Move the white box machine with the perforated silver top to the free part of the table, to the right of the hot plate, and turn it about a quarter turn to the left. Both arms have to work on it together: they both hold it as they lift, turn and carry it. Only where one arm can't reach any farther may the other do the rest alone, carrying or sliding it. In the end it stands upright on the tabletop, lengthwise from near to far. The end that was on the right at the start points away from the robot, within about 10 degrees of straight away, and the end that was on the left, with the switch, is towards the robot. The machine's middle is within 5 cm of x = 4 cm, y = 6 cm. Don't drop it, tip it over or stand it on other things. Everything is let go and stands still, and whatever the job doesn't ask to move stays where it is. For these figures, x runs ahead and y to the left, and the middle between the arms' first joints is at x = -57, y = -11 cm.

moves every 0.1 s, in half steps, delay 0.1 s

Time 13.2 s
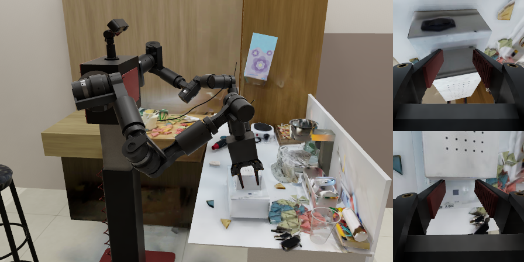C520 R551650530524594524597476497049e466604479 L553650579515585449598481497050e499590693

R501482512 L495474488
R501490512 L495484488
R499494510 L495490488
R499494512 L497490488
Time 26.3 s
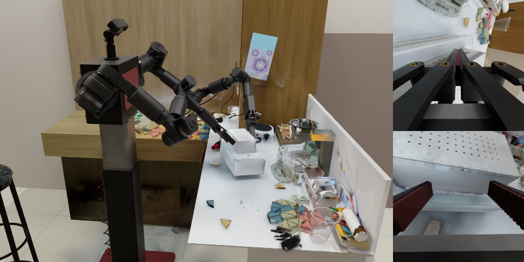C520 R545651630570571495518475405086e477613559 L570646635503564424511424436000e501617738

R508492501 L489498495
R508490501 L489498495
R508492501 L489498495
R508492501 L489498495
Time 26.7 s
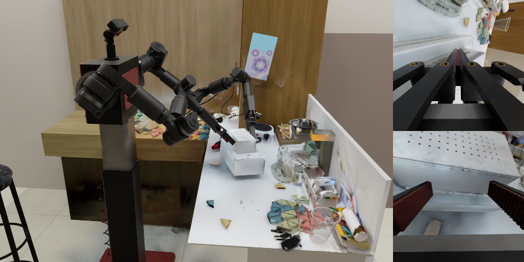C520 R545651630570571495518475405086e478612558 L570646635503564424511424436000e500618738

R508492501 L489498495
R509486505502494498500 L488492503498494502500
R509478509502486498500 L485486512498488502500
R510468517500476498500 L484476524500480500500
R508460521502470498500 L481468532500472500500
R510456523502468496500 L480466536500472498500
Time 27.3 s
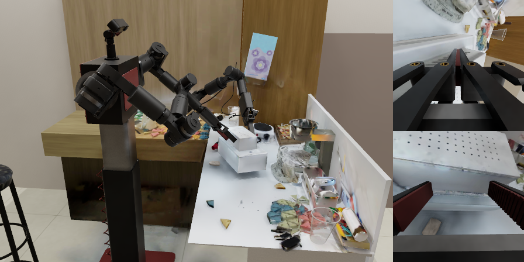C520 R545648632570571504530475408086e480611554 L569642640514565425521424438000e496622742

R513456525502468496500 L480466536498474498500
R512466521502476498500 L482474526498480498500
R512474519502482498500 L484482518500486500500
R510476519502482498500 L483484514500486500500
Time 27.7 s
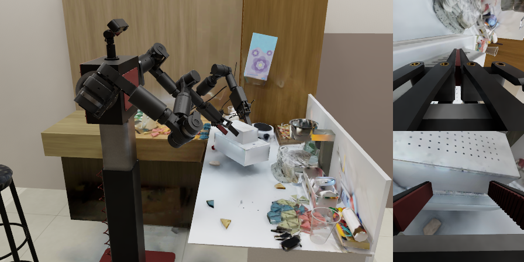C520 R546642636567572519550475417086e484609545 L567636649530565430534424444000e489629747

R510476517504482498500 L485484514498486500500
R512480519504482496500 L483490514498486500500
R514486521502480496500e513482469 L485494516498484500500
R512490521502480498500e515480470 L485496516498486500500
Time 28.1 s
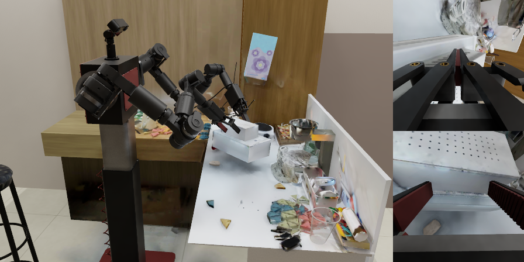C520 R547640639564571529561476424086e486607540 L567634655540565435542424449000e485631748

R514488523502480498500 L485498516500486500500
R514488523502480498500 L485498516500484500500
R514488521502482498500 L487496513498484498500
R516490522504482498500 L487496513498484498500
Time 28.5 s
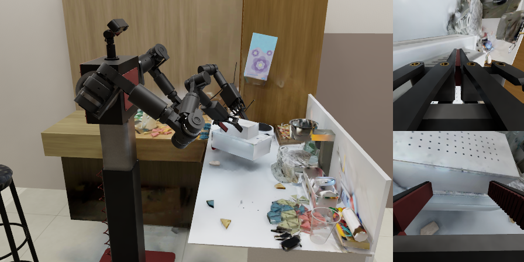C520 R549640642559572537571476434086e488604534 L566634661549565442548424456000e480634749

R517490526504478498500 L487498515498482500500
R517488524502480498500 L489498513498484500500
R517488526504480500500 L491496513498484500500
R519488528504478500500 L491496513498482500500
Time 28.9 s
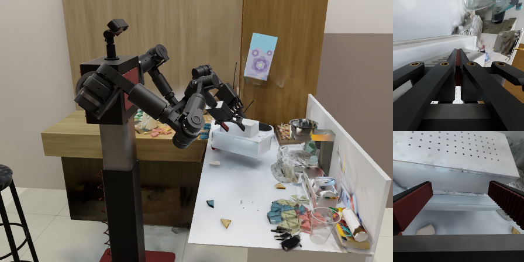C520 R552640646552572546581476446086e489603531 L566634668557565450555424464000e476636748

R519488528504478498500 L493496513500482500500
R519488528504480498500 L495496511500484500500
R521488528504480500500 L497494508498484498500
R523486528504478500500 L499494508498484498500e498500502
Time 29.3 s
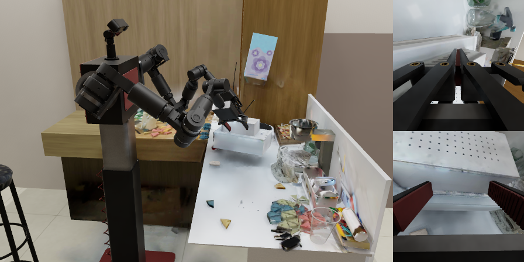C520 R555640650546571553587475458086e490601529 L566634673564565459559425472000e474637746

R525486526504480500500 L500496504498484500500e506496501
R524486524504482500500 L502496504498486500500
R524486524504484500500 L504494502498486498500
R523486526504484502500 L504494502498486498500
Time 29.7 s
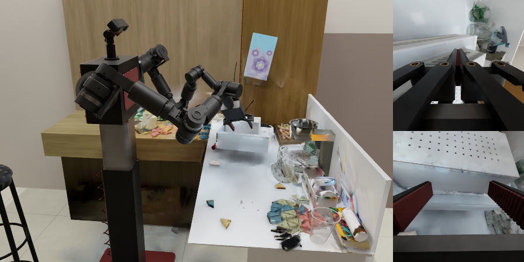C520 R560640653537572559593475472086e492598530 L567634677569565469563425481000e474637745

R524486524504484502500 L508496497500488500500
R526486519506486501500 L511496493498490500500e520490494
R526486518506488499500 L511494491498490498500e520488498
R500500500500500500500 L500500500500500500500
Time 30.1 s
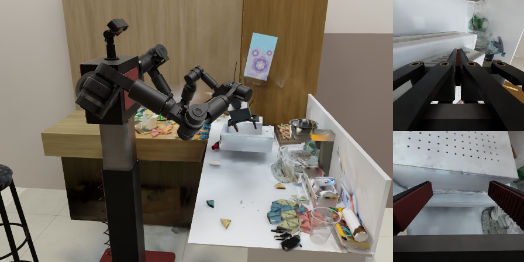C520 R565642653530573561595475483086e493596533 L569634678572565476565425488000e476637743

R500500500500500500500 L500500500500500500500
R503488514501488494500 L497502492
R507492505 L501498494
R501492506 L500496496
